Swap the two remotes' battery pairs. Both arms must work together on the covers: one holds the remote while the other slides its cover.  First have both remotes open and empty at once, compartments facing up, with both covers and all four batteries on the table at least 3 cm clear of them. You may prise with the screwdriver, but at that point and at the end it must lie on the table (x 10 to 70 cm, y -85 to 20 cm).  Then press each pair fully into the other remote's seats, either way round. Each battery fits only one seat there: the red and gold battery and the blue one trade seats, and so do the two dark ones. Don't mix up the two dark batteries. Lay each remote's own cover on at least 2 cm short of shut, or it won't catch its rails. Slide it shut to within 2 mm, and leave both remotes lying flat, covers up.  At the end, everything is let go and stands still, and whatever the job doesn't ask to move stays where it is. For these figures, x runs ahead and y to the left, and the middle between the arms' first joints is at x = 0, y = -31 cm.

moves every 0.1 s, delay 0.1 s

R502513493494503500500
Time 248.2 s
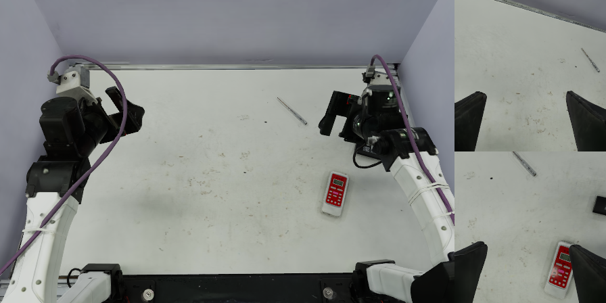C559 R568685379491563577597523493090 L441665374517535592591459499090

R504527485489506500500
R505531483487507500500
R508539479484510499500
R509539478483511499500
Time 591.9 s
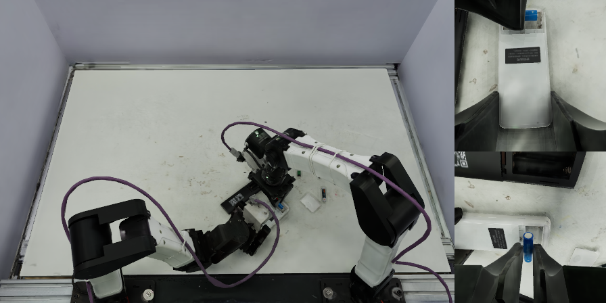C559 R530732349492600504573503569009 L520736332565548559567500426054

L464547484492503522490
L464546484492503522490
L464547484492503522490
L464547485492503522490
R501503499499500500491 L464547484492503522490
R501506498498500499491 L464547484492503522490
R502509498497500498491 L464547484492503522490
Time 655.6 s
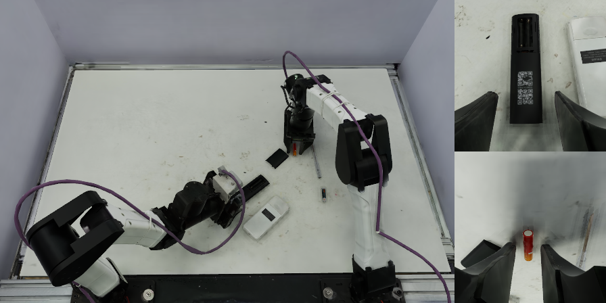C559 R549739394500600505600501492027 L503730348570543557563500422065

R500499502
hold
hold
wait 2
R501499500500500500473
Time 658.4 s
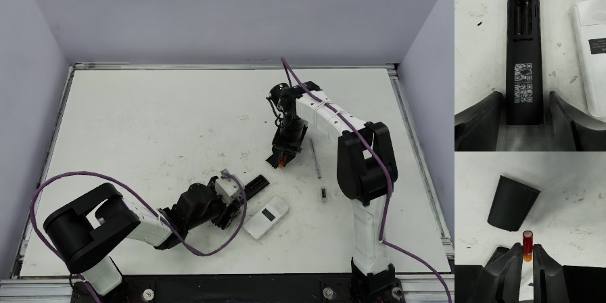C559 R535731378502600502589499455009 L503736348569548555563500422040

R466490471504530502491 L497502500500499501481
R466490471504531502491 L498502500500500501481
R467490470504531502491 L498502499500500501481
R475499477504525502491 L492513495497500504490
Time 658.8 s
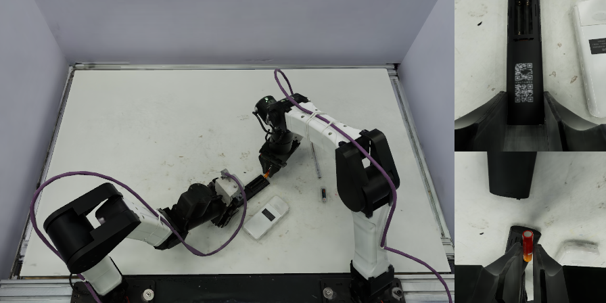C559 R526731369503600503575500434009 L503736348569548555563500422040

R484505485504519502491 L487521491494500507490
R492510493503513502491 L483527488492500510490
R495507497503509501491 L483528487492500510490
R496502499503506501491 L480533484490500512490
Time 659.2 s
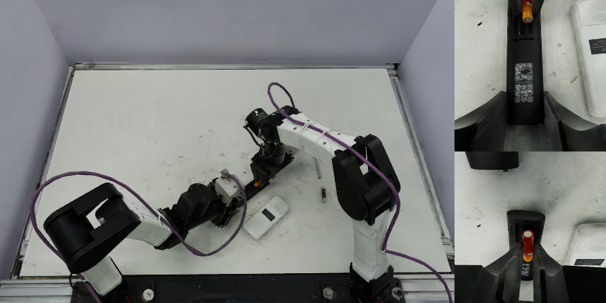C559 R522733365503600503566500425009 L503736348569547555563500422040

R498499499503504501491 L477536482489500513490
R499499497502502501491 L475539481488500515490
R500499496 L473541479488500515490
R500498495 L472544478487500516490
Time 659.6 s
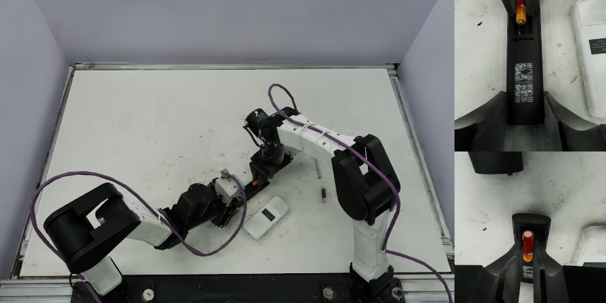C559 R521734366502600505564502423009 L503736348569547555563500422040

R500496496 L470546477486500517490
R499494498 L469548476485500518490
R498495499 L467550474485500519490
R499497499 L468549475485500519490
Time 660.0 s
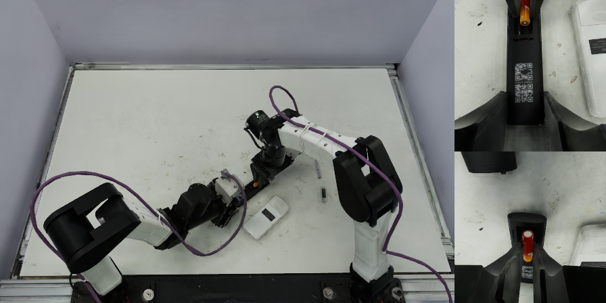C559 R521733365502600506563504422009 L503736348569548555563500422040

L468549475485500518490
R501502499 L468549475485500518490
R501502499 L468549475485500518490
R501502499 L468549475485500518490
L468549475485500518490
L468549475485500518490
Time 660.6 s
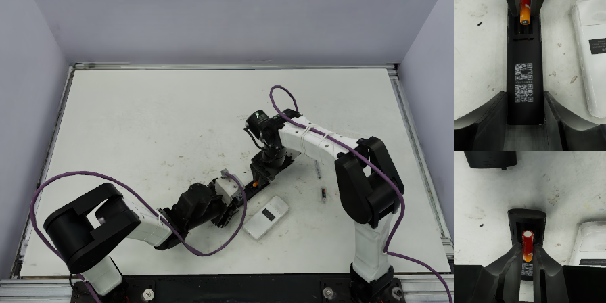C559 R521733364502600506563503423009 L503736348569548555563500422040

L468549475485500518490
L468549475485500518490
R499503500499500499491 L468549475485500518490
R499504500 L468549475485500519490
R499504500 L468549475485500518490
R498504501 L468549475485500518490
R498504501 L468549475485500518490
R498504501 L468549475485500518490
R499504501 L468549475485500518490
R499504501 L468549475485500518490
R499503502 L468549475485500518490
R499501502 L468549475485500518490
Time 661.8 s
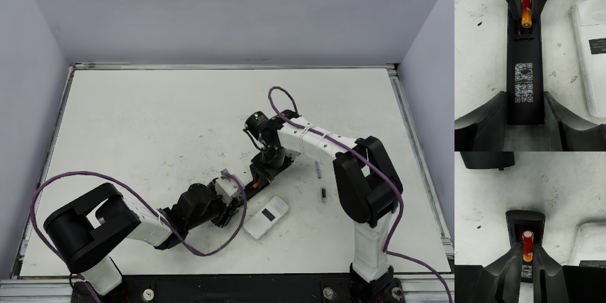C559 R521734364503600505563502423009 L503736348569548555563500422040

R498498502 L468549475485500518490
R498497503 L468549475485500518490
R499497502 L468549475485500518490
L468549475485500518490
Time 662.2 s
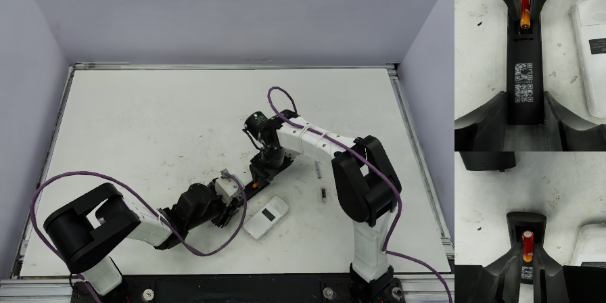C559 R521734364502600505563502422009 L503736348569548555563500422040

L468549475485500519490
L468549475485500518490
R501502499499500499491 L468549475485500518490
R501505498 L468549475485500518490
R501507498498500498491 L468549475485500518490
R501507498 L468549475485500518490
R501506498 L468549475485500518490
R501503498 L468549475485500518490
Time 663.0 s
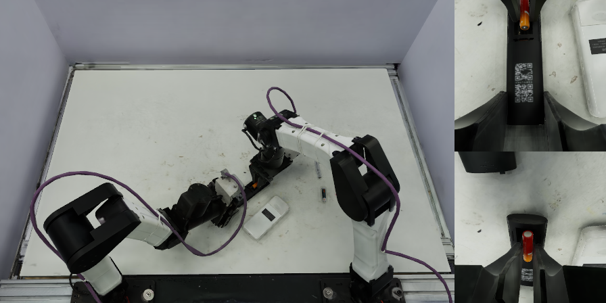C559 R521736364504600504563501422009 L503736348569548555563500422040

L468549475485500518490
L468549475485500518490
L468549475485500518490
L468549475485500518490
L468549475485500518490
L468549475485500518490
L468549475485500518490
R501501498 L468549475485500518490
R501501498 L468549475485500518490
R501501498 L468549475485500518490
R501501498 L468549475485500518490
R501501498 L468549475485500518490
R501501498 L468549475485500518490
R501501498 L468549475485500518490
R501501498 L468549475485500518490
R501501498 L468549475485500518490
R502501498 L468549475485500518490
R502501498 L468549475485500518490
L468549475485500518490
L468549475485500518490
L468549475485500518490
L468549475485500518490
L468549475485500518490
L468549475485500518490
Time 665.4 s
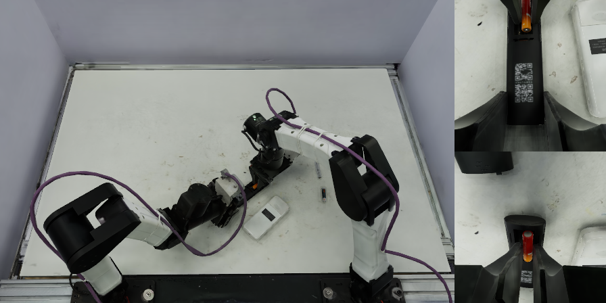C559 R521736364504600504563501422009 L503736348569548555563500422040

L468549475485500518490
R501499499 L468549475485500518490
R501498499 L468549475485500518490
R500498498 L468549475485500518490
R500498498 L468549475485500518490
R500498498 L468549475485500518490
R500498498 L468549475485500518490
R500500497 L468549475485500518490
R500501497 L468549475485500518490
R500501497 L468549475485500519490
R500501497 L468549475485500518490
R500501497 L468549475485500518490
R500501497 L468549475485500518490
R500501497 L468549475485500518490
R500501497 L468549475485500518490
R500501498 L468549475485500518490
R500501498 L468549475485500518490
L468549475485500518490
L468549475485500518490
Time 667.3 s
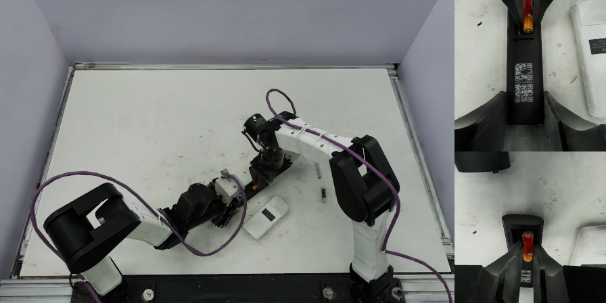C559 R521736363504600504563500422009 L503736348569547555563500422040

L468549475485500518490
L468549475485500518490
L468549475485500518490
R499501502 L468549475485500518490
R498500503 L468549475485500518490
R498500503 L468549475485500518490
R498500503 L468549475485500518490
R498500503 L468549475485500518490
R498500503 L468549475485500518490
R498500503 L468549475485500518490
R499500503 L468549475485500518490
R498500503 L468549475485500518490
R498500503 L468549475485500518490
R498500503 L468549475485500518490
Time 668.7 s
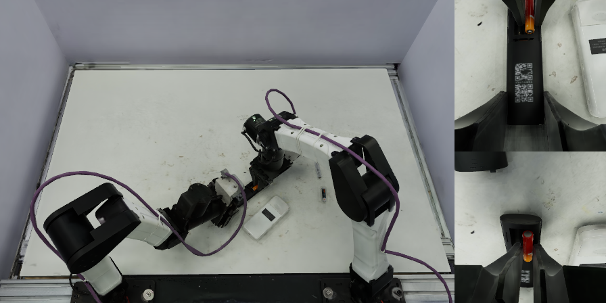C559 R521736363505600503563499422009 L503736348569547555563500422040

R499500503 L468549475485500518490
R499500503 L468549475485500518490
R498500503 L468549475485500518490
R498500503 L468549475485500518490
R499500503 L468549475485500518490
R499500503 L468549475485500518490
R499500502 L468549475485500518490
R499500502 L468549475485500519490
L468549475485500519490
L468549475485500518490
L468549475485500518490
R499500501500500500514 L468549475485500518490
R499500501500500500505 L468549475485500518490
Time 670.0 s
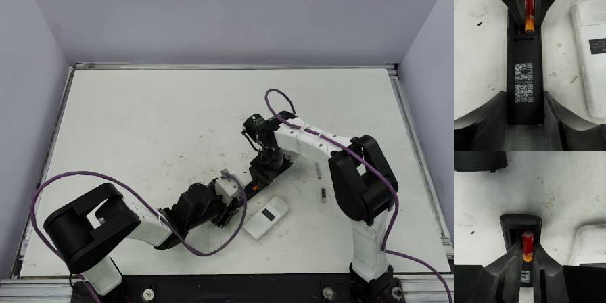C559 R521736363505600503563499422010 L503736348569547555563500422040

L468549475485500518490
R501500499499500500495 L468549475485500519490
L468549475485500518490
L468549475485500518490
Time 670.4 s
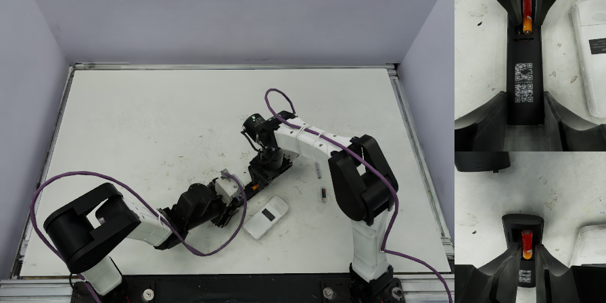C559 R521736363505600503563499423014 L503736348569547555563500422040

L468549475485500518490
L468549475485500518490
L468549475485500518490
L468549475485500518490
L468549475485500518490
L468549475485500518490
L468549475485500518490
L468549475485500518490
L468549475485500518490
L468549475485500518490
L468549475485500518490
L468549475485500518490
L468549475485500518490
R499495500 L468549475485500518490
R499491500 L468549475485500518490
R499485504497500501500 L468549475485500518490
R500480507495500501500 L468549475485500518490
R501482505495500501500 L468549475485500518490
R506488499495501500500 L468549475485500518490
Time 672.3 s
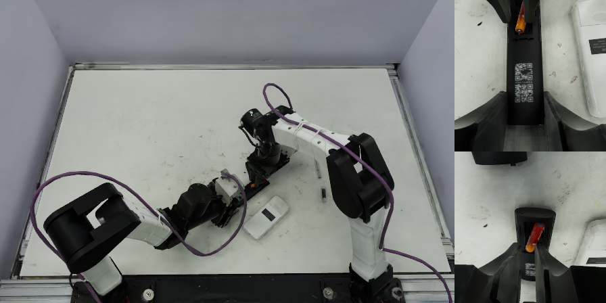C559 R518733367502600502564500423014 L503736348569547555563500422040

R509493493496501498500 L468549475485500518490
R508494493497500498500 L468549475485500518490
R506494496 L468549475485500518490
R505494497 L468549475485500518490
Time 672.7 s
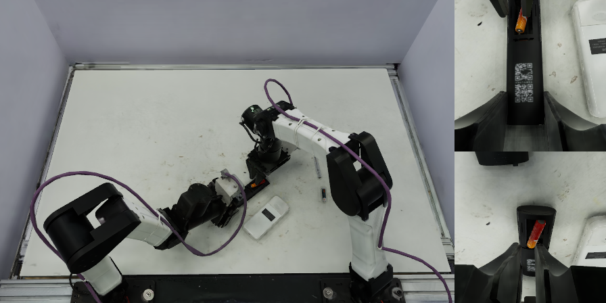C559 R519732366503600499564498423014 L503736348569547555563500422040

R504494498 L468549475485500518490
R503495500 L468549475485500519490
R502495501 L468549475485500519490
R501495502 L468549475485500518490
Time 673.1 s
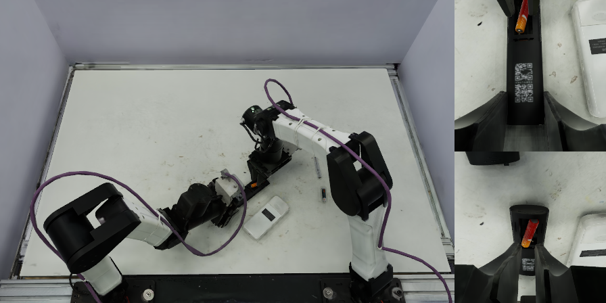C559 R520732365504600497564495423014 L503736348569547555563500422040

R500496502 L468549475485500518490
R499496502 L468549475485500518490
R499496501 L468549475485500519490
R499497501 L468549475485500518490
R500497501 L468549475485500518490
R500497501 L468549475485500518490
R500497501 L468549475485500518490
R500497501 L468549475485500518490
L468549475485500518490
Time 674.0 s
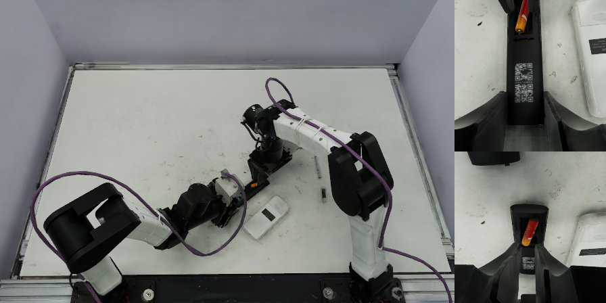C559 R520731365504600498564496423014 L503736348569547555563500422040

L468549475485500518490
L468549475485500518490
L468549475485500518490
L468549475485500519490
L468549475485500518490
L468549475485500518490
R500504499499500499515 L468549475485500518490
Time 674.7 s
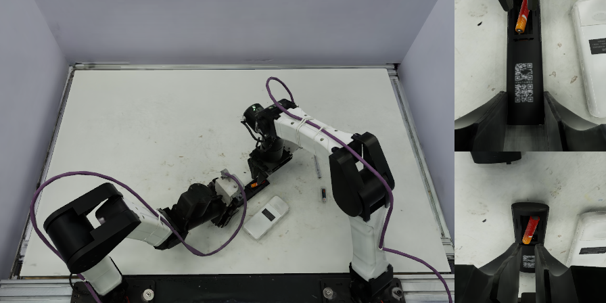C559 R520731365503600498564496423014 L503736348569547555563500422040

R500507498498500499515 L468549475485500518490
R500510497497500498511 L468549475485500518490
R501512496496500498500 L468549475485500518490
R501512496496500498500 L468549475485500518490
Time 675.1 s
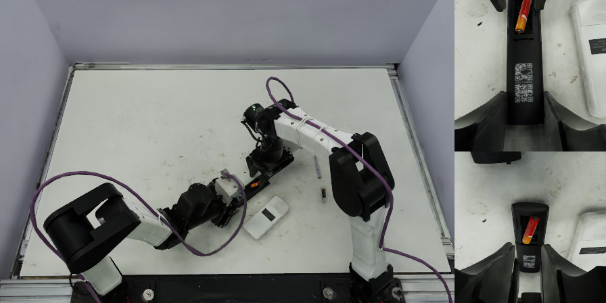C559 R520731365503600498564496423028 L503736348569547555563500422040

R501512496496500498500 L468549475485500518490
R501512496496500498500 L468549475485500518490
R501512496496500498500 L468549475485500518490
R500511496497500498500 L468549475485500518490
R500508496 L468549475485500518490
R500504497 L468549475485500518490
R499501498 L468549475485500518490
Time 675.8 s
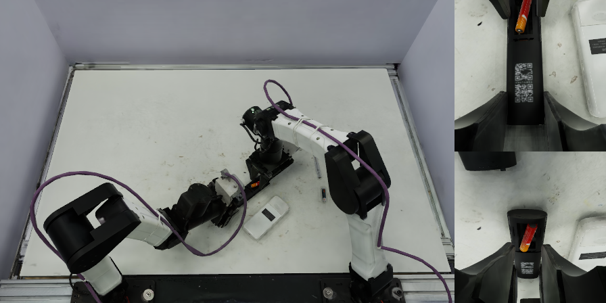C559 R521733365505600496563493423028 L503736348569547555563500422040

R500501498 L468549475485500518490
R500501498 L468549475485500518490
L468549475485500518490
R500503498499501499500 L468549475485500518490
R501506497498501499500 L468549475485500518490
R501506497 L468549475485500518490
R501508497 L468549475485500518490
R501509496497501498500 L468549475485500519490
R501507497 L468549475485500518490
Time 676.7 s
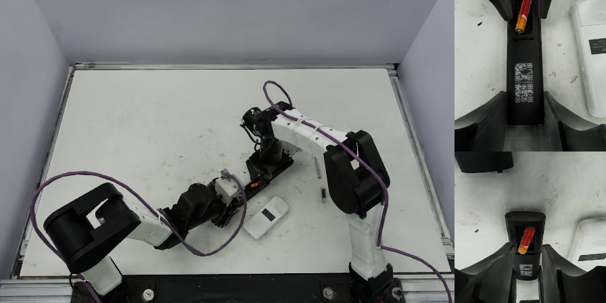C559 R521735364506600494563492423028 L503736348569547555563500422040

R500506498 L468549475485500519490
R500502499 L468549475485500518490
L468549475485500518490
L468549475485500518490
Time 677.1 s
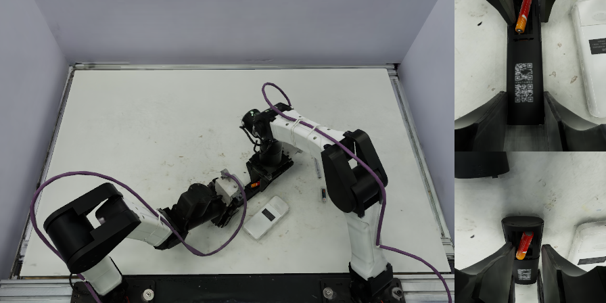C559 R521736364507600493563490423028 L503736348569547555563500422040

L468549475485500518490
L468549475485500518490
L468549475485500518490
L468549475485500518490
L468549475485500519490
L468549475485500518490
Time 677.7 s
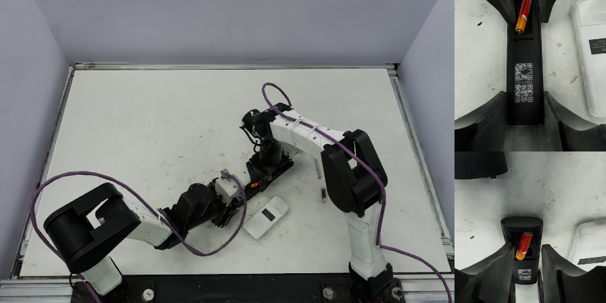C559 R521736364507599493562490423028 L503736348569547555563500422040

R499500500500499500494 L468549475485500518490
R499500500500499500494 L468549475485500518490
L468549475485500518490
L468549475485500518490
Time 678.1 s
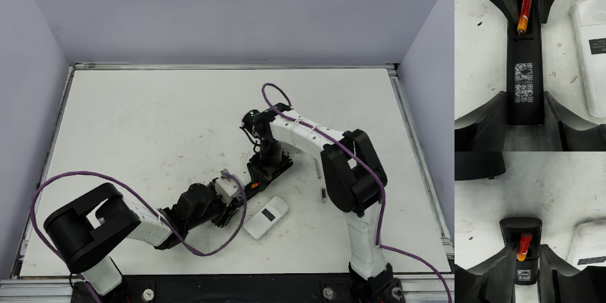C559 R522737363508599492562489423023 L503736348569547555563500422040

R498498502 L468549475485500518490
R498497502 L468549475485500518490
R499498501501499501495 L468549475485500518490
R500499501501499501495 L468549475485500518490
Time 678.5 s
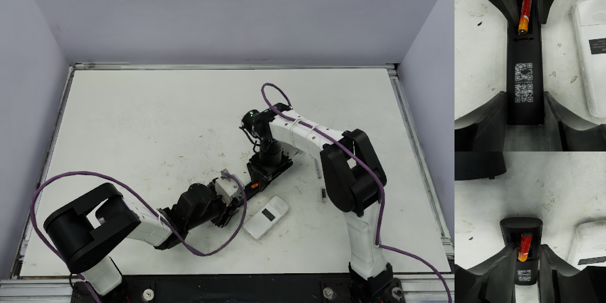C559 R521736363507599492562489423022 L503736348569547555563500422040

R500499500 L468549475485500519490
L468549475485500518490
L468549475485500518490
L468549475485500518490
R500499500501500501494 L468549475485500518490
R500499500501500501494 L468549475485500518490
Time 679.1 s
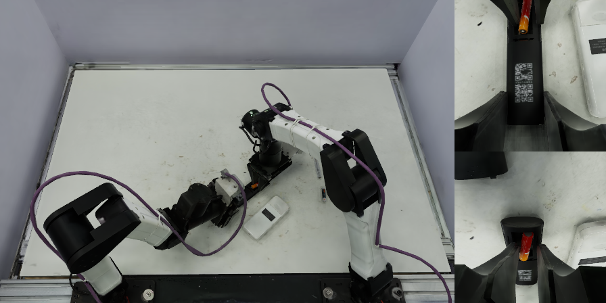C559 R521736364507599492563490423017 L503736348569547555563500422040

L468549475485500518490
L468549475485500519490
L468549475485500518490
L468549475485500518490
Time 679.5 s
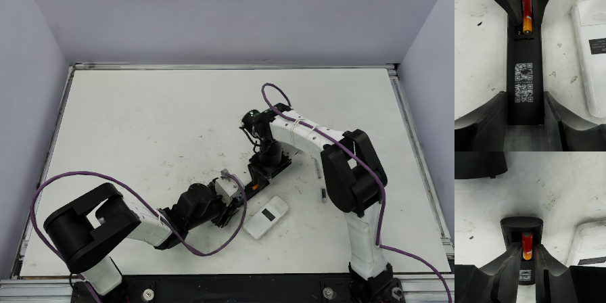C559 R521736363507599493563490423013 L503736348569547555563500422040

L468549475485500519490
L468549475485500519490
L468549475485500518490
L468549475485500518490
L468549475485500518490
R500499500500500500493 L468549475485500519490
R500499500500500500493 L468549475485500519490
L468549475485500519490
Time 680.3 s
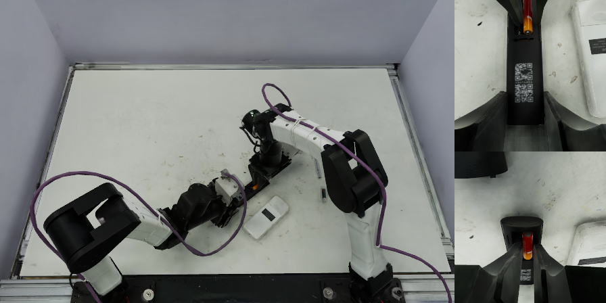C559 R521736363507600493563491423010 L503736348569547555563500422040

L468549475485500518490
L468549475485500518490
L468549475485500519490
L468549475485500518490
L468549475485500518490
L468549475485500518490
L468549475485500519490
L468549475485500518490
L468549475485500518490
L468549475485500518490
L468549475485500519490
L468549475485500518490
L468549475485500518490
R500500500500500500505 L468549475485500518490
R500500500500500500505 L468549475485500519490
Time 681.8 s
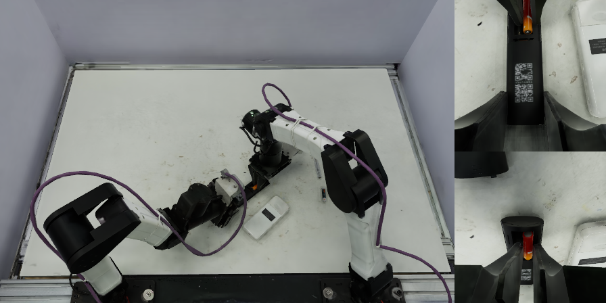C559 R521736363507600493563491423010 L503736348569547555563500422040

R500500500500500500505 L468549475485500518490
L468549475485500518490
L468549475485500518490
L468549475485500518490
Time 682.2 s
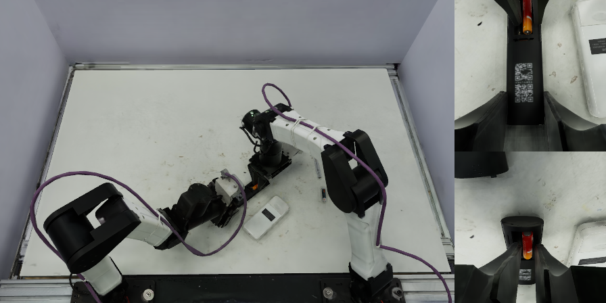C559 R521736363507600493563491423014 L503736348569547555563500422040

L468549475485500518490
L468549475485500518490
L468549475485500519490
L468549475485500519490
L468549475485500518490
L468549475485500518490
L468549475485500518490
L468549475485500518490
L468549475485500518490
L468549475485500518490
L468549475485500518490
L468549475485500518490
R500497500 L468549475485500519490
R500493500 L468549475485500518490
R500489501 L468549475485500518490
R500484503 L468549475485500518490
R500485504 L468549475485500518490
R500488504 L468549475485500519490
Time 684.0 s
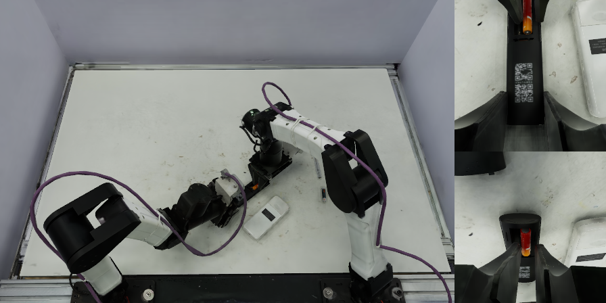C559 R521735363507599492563490423014 L503736348569547555563500422040

R500492502 L468549475485500518490
R499494502 L468549475485500518490
R498495503 L468549475485500518490
R498495503 L468549475485500518490
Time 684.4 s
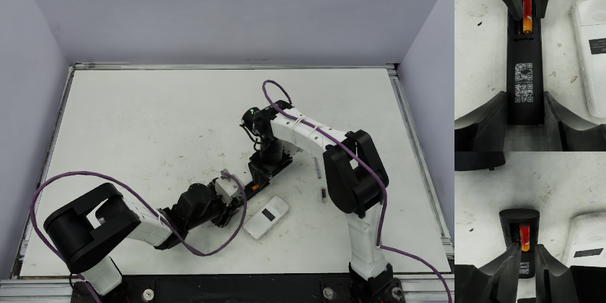C559 R521733363507599492563489423014 L503736348569547555563500422040

R498496503 L468549475485500519490
R500497502 L468549475485500518490
R500498501 L468549475485500518490
L468549475485500519490
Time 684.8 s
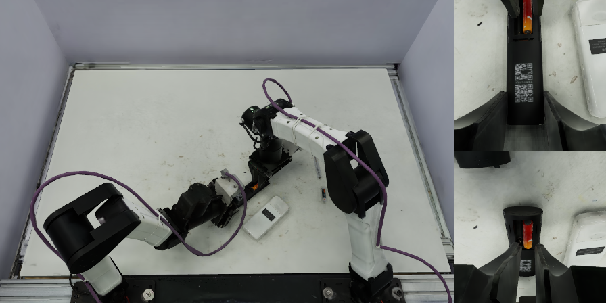C559 R521732364507600493563490423014 L503736348569547555563500422040

L468549475485500518490
L468549475485500518490
L468549475485500518490
L468549475485500518490
R500500502500500500486 L468549475485500519490
R500500504500500500486 L468549475485500519490
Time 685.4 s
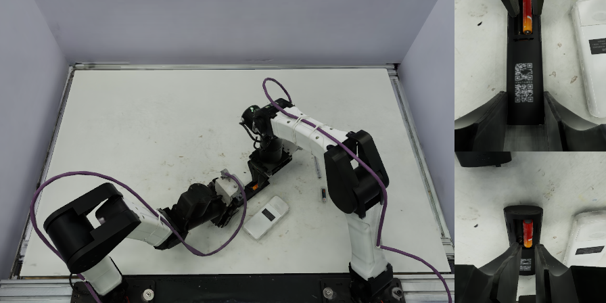C559 R521732364507600493563490423008 L503736348569547555563500422040

R500500504500500500492 L468549475485500518490
R501501502 L468549475485500518490
R502504500 L468549475485500518490
R502504500 L468549475485500519490
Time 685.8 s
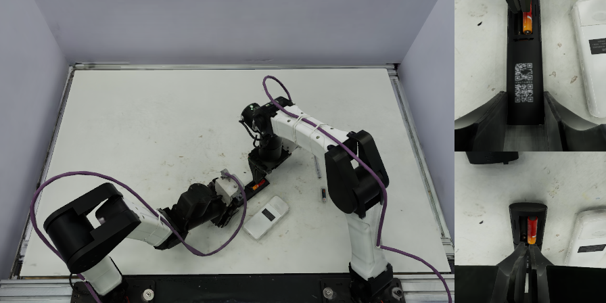C559 R521731365506600494564492423000 L503736348569547555563500422040

R502505500 L468549475485500518490
R502504500 L468549475485500518490
R502504500 L468549475485500518490
R502504500 L468549475485500518490
R502504500 L468549475485500518490
R501504500 L468549475485500519490
R501504500 L468549475485500519490
R501504499 L468549475485500518490
R500504499 L468549475485500518490
R500504499 L468549475485500518490
R501504499 L468549475485500518490
R500503499 L468549475485500518490
R500502500 L468549475485500518490
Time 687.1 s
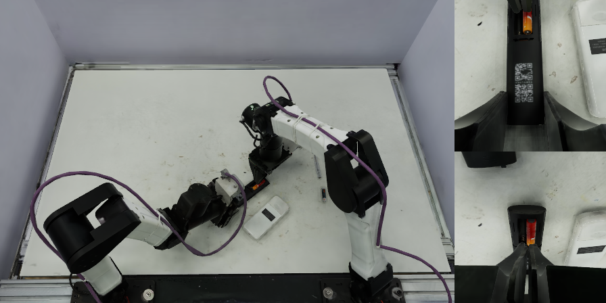C559 R521732365506600493563491423000 L503736348569547555563500422040

L468549475485500519490
L468549475485500519490
L468549475485500518490
L468549475485500518490
L468549475485500518490
R501506499498500499500 L468549475485500518490
R502513497496500497500 L468549475485500519490
R505522498497500495500 L468549475485500518490
R507526500498500494500 L468549475485500518490
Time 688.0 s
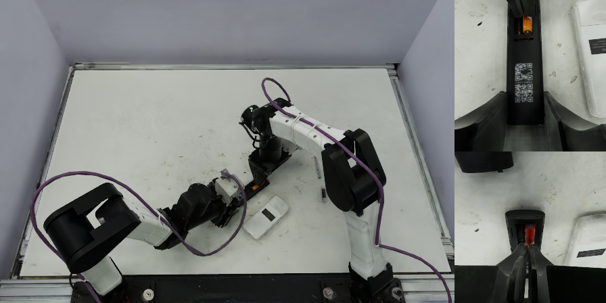C559 R521735364508599490563487424000 L503736348569547555563500422040

R507523501500500495500 L468549475485500519490
R509524502500500494500 L468549475485500518490
R511528502500500493500 L468549475485500518490
R512531501500500492500 L468549475485500519490
R514534501500500491500 L468549475485500519490
R515536501500500490500 L468549475485500518490
R516539501500500489500 L468549475485500518490
R517541501500500489500 L468549475485500519490
R518544501500500488500 L468549475485500519490
R518544501500500488500 L468549475485500518490
R518544501500500488500 L468549475485500518490
R518544501500500488500 L468549475485500519490
R518544501500500488500 L468549475485500519490
R518544501500500488500 L468549475485500518490
R518544501500500488500 L468549475485500518490
R518544501500500488500 L468549475485500518490
R518543501500500488500 L468549475485500518490
R518544501500500488500 L468549475485500519490
R518544501500500488500 L468549475485500519490
R514532501500500491500 L468549475485500518490
R509520500500500494500 L468549475485500518490
R505509499500500497500 L468549475485500518490
R501498499500500500500 L468549475485500519490
R500487499 L468549475485500519490
R500476500 L468549475485500518490
R515476498502493501514 L468549475485500518490
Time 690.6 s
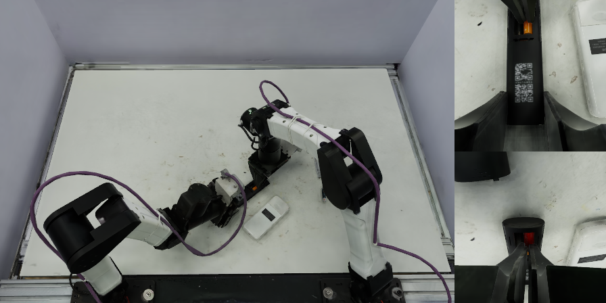C559 R521735364509599489563486424000 L503736348569547555563500422040

R529480497504485502507 L468549475485500519490
R544486493505479502508 L468549475485500519490
R549487495508475503500 L468549475485500518490
R547488499511472503506 L468549475485500518490
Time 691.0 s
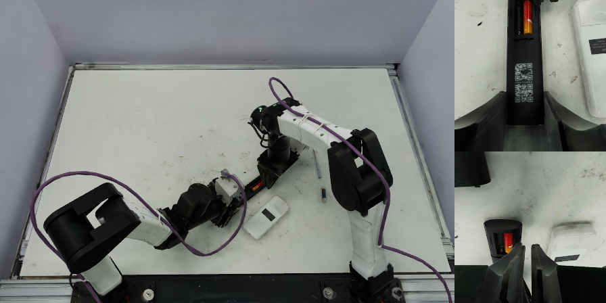C559 R532732361509599489573486433008 L503736348569547555563500422040

R545491501512471503500 L468549475485500518490
R544493502512470503507 L468549475485500518490
R545494503512470503500 L468549475485500519490
R546494503512469503507 L468549475485500519490
